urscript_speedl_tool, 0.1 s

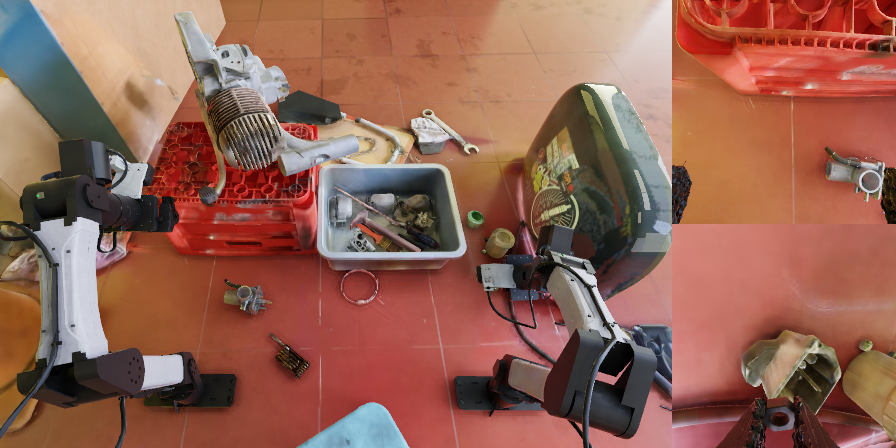R 401 857 390, -11 92 37, -2 -38 93, 15. L -379 621 421, 3 88 48, 100 -3 -1, 94. Camera 937, -1 84 54, 100 1 0

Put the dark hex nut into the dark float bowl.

speedl(in_tool([0.009, 0.048, 0.048, 0.80, 0.18, 0.28]), a=5) # right
rq_move(255) # right
speedl(in_tool([0.000, 0.000, 0.000, 0.00, 0.00, 0.00]), a=5) # left
rq_move(0) # left
